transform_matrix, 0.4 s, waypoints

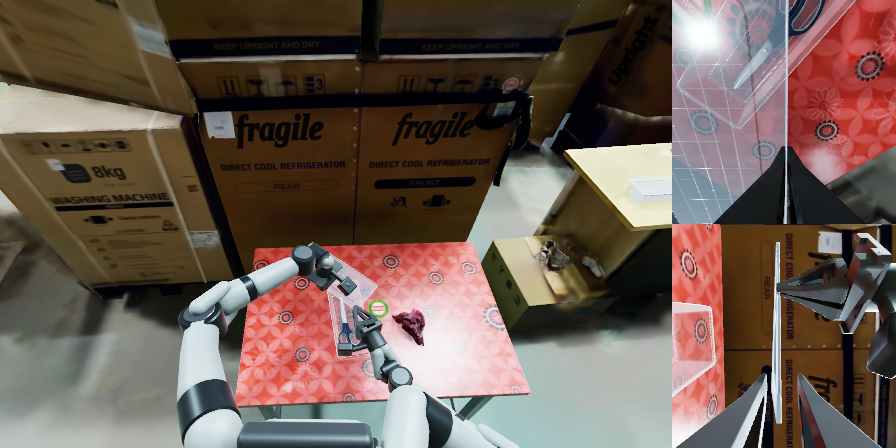R 425 -97 201, 88 47 2, -1 -1 100, 23. L 506 1 207, 0 0 -100, -77 63 0, 1. Camera -103 -41 1169, 68 1 -74, 1 -100 0
right matrix: -0.465 -0.015 0.885 0.425 0.885 -0.010 0.465 -0.097 0.002 1.000 0.017 0.201; gripper: 0.023
left matrix: -0.633 -0.774 -0.003 0.506 -0.774 0.633 0.001 0.001 0.001 0.003 -1.000 0.207; gripper: 0.001

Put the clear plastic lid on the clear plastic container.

right matrix: -0.462 -0.010 0.887 0.433 0.887 0.001 0.462 -0.093 -0.005 1.000 0.008 0.202; gripper: 0.020
left matrix: -0.634 -0.773 -0.003 0.506 -0.773 0.634 0.000 0.000 0.002 0.002 -1.000 0.207; gripper: 0.000
